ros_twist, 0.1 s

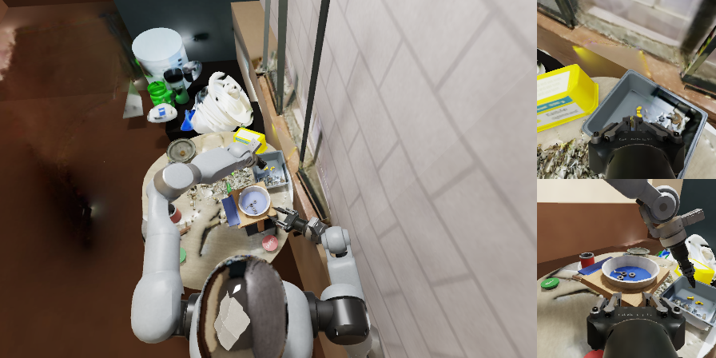R 388 -57 183, 52 76 -39, 83 -56 1, 37. L 683 -37 70, 36 -37 -86, -70 -71 1, 7. Camera -13 -34 1281, 45 -1 -89, -2 -100 1

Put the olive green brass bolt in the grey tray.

right_twist: {linear: {x: 0.000, y: 0.000, z: 0.000}, angular: {x: 0.00, y: 0.00, z: 0.00}}
right_gripper: {position: 0.036}
left_twist: {linear: {x: 0.057, y: -0.012, z: -0.036}, angular: {x: 0.02, y: -0.13, z: -0.02}}
left_gripper: {position: 0.000}
